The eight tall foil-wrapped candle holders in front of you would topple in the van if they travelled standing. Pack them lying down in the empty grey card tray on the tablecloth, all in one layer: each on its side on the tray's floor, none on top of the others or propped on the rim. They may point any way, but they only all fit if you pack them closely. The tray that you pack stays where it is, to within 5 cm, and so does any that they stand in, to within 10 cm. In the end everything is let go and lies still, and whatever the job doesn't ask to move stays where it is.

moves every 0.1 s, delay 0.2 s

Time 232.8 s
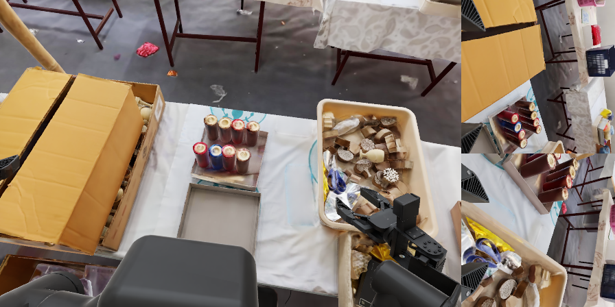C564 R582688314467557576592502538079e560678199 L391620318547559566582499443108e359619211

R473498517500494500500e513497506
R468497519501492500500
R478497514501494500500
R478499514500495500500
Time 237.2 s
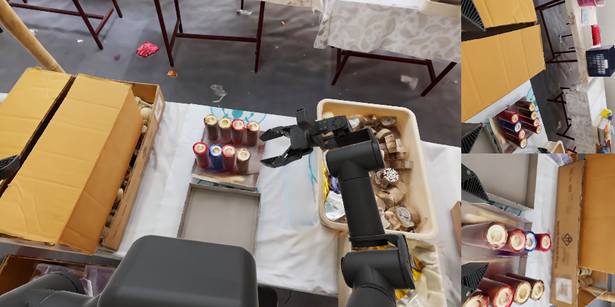C564 R522692349417556503504500600079e576658259 L391620318547559566582499443108e359619211

hold
hold
hold
R493513501
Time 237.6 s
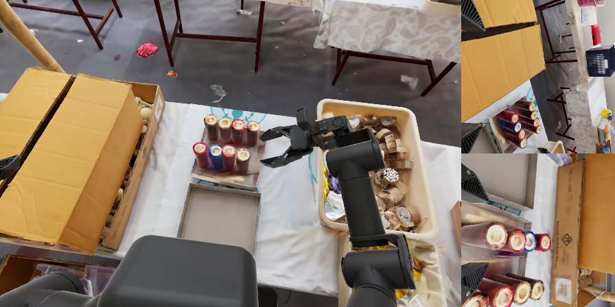C564 R522692349417556503504500600079e575658259 L391620318547559566582499443108e359619211

R486526502
R486524500
R486523499
R483525500
R480528498
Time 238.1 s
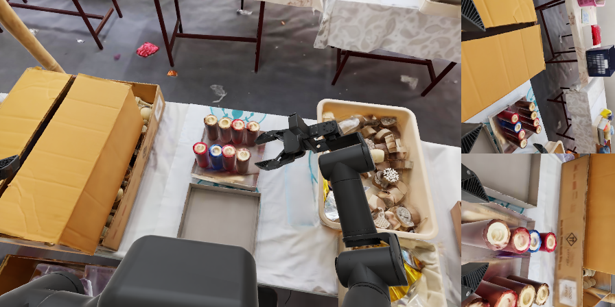C564 R518700350417556504504499600079e572659260 L391620318547559566582499443108e359619211

R481528498
R485522498
R488517498
R493510499500500500460
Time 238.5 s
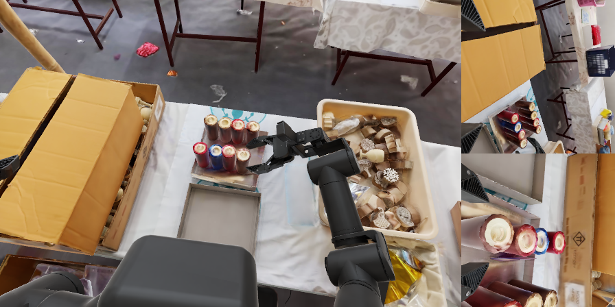C564 R511710350417556503504500600079e568661261 L391620318547559566582499443108e359619211

R496506499500500500460e502498501
R498503498500500500460e504497501
R501502498500499499475
R502497499500500500485
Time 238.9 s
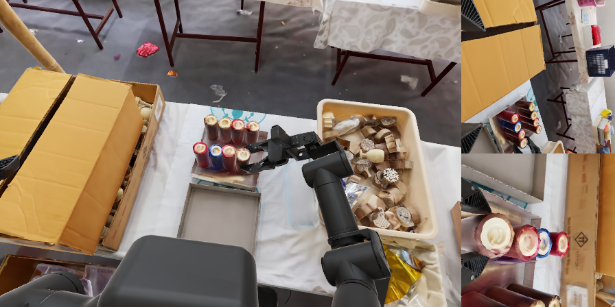C564 R509713350417555504504500600042e567662261 L391620318547559566582499443108e359619211

R503494499500500500485
R506489498500500500485
R507485497
R505477498
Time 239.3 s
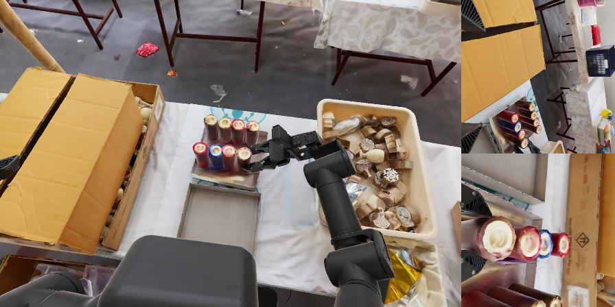C564 R510711349417556503504500600042e569661260 L391620318547559566582499443108e359619211

R500472498
R498481499
R499493499
hold
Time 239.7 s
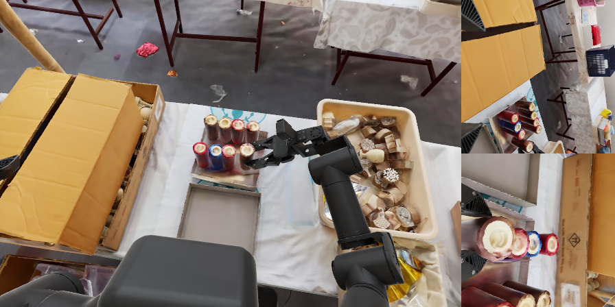C564 R511702349417556504504499600042e572660259 L391620318547559566582499443108e359619211

hold
R498481497501499500490
R496463495502499499490
R493455493507498495490
R491458489510497491490
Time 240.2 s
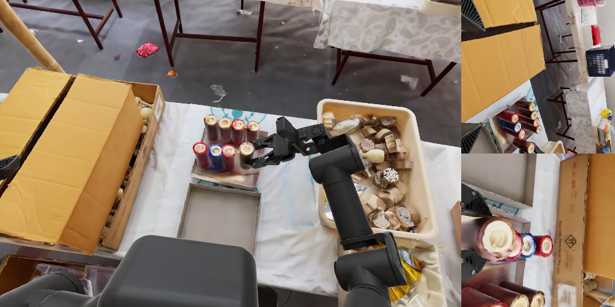C564 R510696348418557504504499600042e575659258 L391620318547559566582499443108e359619211

R487464485513496489490
R484471482515495488490
R480481477515493488490
R478488474514493488490
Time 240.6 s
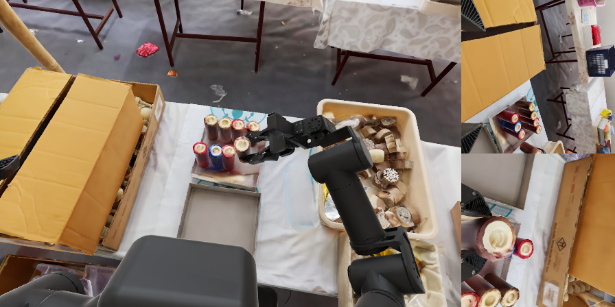C564 R506681342427567511498481598042e580657255 L391620318547559566582499443108e359619211

R477498472514493489490
R476504472515492490490
R478513472514491490490
R479516474513491491490
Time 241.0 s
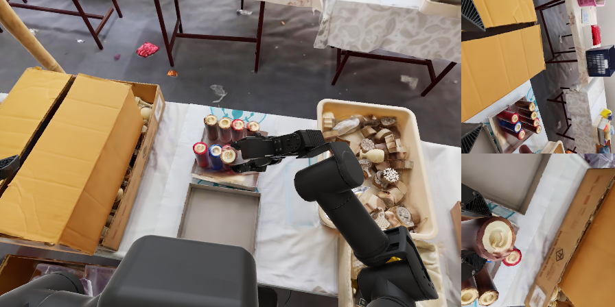C564 R498678333438575520484462591042e584657251 L391620318547559566582499443108e359619211

R482519477513490492490e501507486
R484520479514490492490e502507486
R486521481513490493490
R487520483512489493490
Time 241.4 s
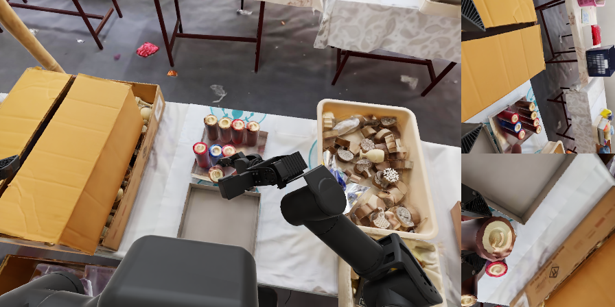C564 R491685325445578530467447578042e585658246 L391620318547559566582499443108e359619211

R490519487512490493490
R491518488513489494490
R493517489513489494490
R495516491513489494490
